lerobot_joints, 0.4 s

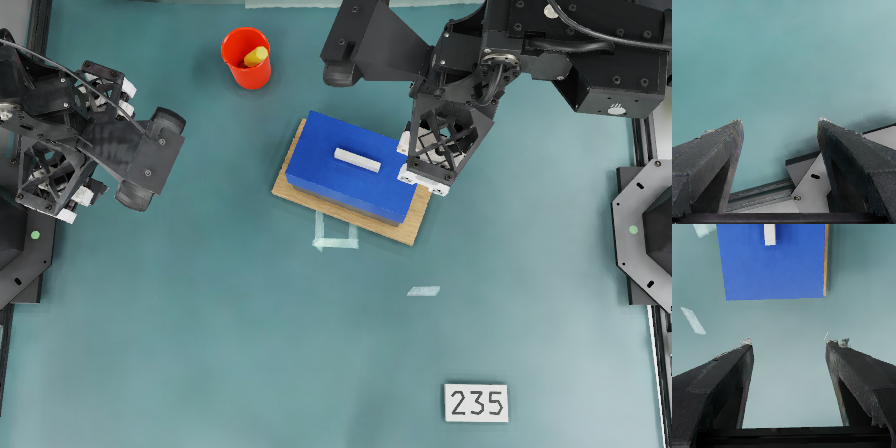R joints -9 -2 8 -1 78 11, 63 -100 203, 2 9 -100, 94 -35 -1, 39. L joints 13 -25 40 0 74 33, 48 247 153, 0 -1 -100, -94 35 0, 39. Camera -149 -7 769, 21 1 -98, 0 -100 -1
{"right_j1.pos": -8.8, "right_j2.pos": -1.7, "right_j3.pos": 8.1, "right_j4.pos": -0.9, "right_j5.pos": 78.1, "right_j6.pos": 11.3, "right_grip.pos": 59, "left_j1.pos": 12.7, "left_j2.pos": -25.2, "left_j3.pos": 40.4, "left_j4.pos": 0.0, "left_j5.pos": 73.6, "left_j6.pos": 33.1, "left_grip.pos": 60}

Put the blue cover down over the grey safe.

{"done": true}
